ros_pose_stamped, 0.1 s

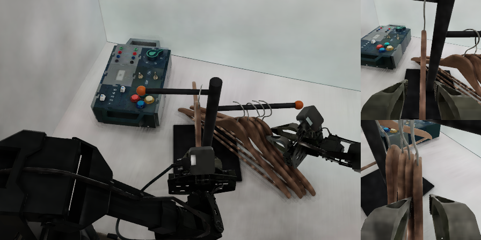R 369 -188 151, 49 71 -51, 82 -57 0, 22. L 245 8 207, 91 15 -39, 18 -98 4, 39. Camera -88 5 835, 56 8 -82, 14 -99 0
right_pose: {position: {x: 0.3694, y: -0.1884, z: 0.1511}, orientation: {x: -0.768, y: -0.403, z: -0.441, w: 0.229}}
right_gripper: {position: 0.0222}
left_pose: {position: {x: 0.2450, y: 0.0084, z: 0.2071}, orientation: {x: -0.828, y: -0.085, z: -0.553, w: 0.032}}
left_gripper: {position: 0.0392}

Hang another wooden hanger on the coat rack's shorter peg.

right_pose: {position: {x: 0.3689, y: -0.1866, z: 0.1464}, orientation: {x: -0.770, y: -0.402, z: -0.438, w: 0.231}}
right_gripper: {position: 0.0210}
left_pose: {position: {x: 0.2321, y: 0.0419, z: 0.2127}, orientation: {x: -0.871, y: -0.101, z: -0.478, w: 0.046}}
left_gripper: {position: 0.0402}
